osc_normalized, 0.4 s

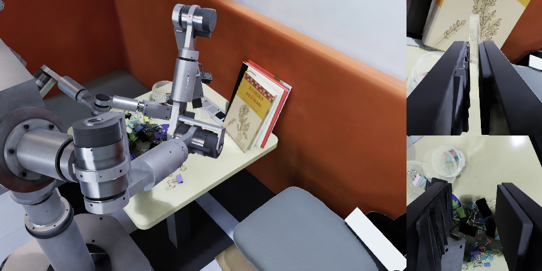R 431 -135 262, 20 7 -98, -50 -85 -17, 30. L 470 -50 118, 78 -56 -30, -34 -77 54, 6. Camera -107 -822 939, 46 56 -69, 77 -64 -1

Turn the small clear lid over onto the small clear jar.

[0.000, 0.000, 0.000, 0.000, 0.000, 0.000, 0.17, 0.020, 0.002, -0.040, -0.483, 0.408, 0.201, 1.00]
